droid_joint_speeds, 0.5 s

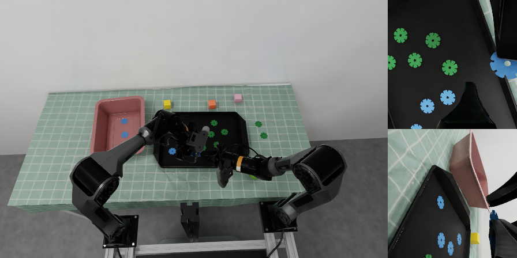R joints 28 93 -14 -38 -59 -63, 220 -37 142, 43 85 -30, 40 12 91, 1. L joints -42 99 -77 -17 57 80, 250 2 151, 2 -34 -94, -90 40 -16, 47. Camera -111 20 932, 49 -3 -87, -8 -100 -1

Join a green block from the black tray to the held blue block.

[-0.01, -0.08, 0.09, -0.15, -0.09, 1.52, 1.00, -0.07, 0.58, -0.54, 0.33, 0.16, -0.05, 0.52]
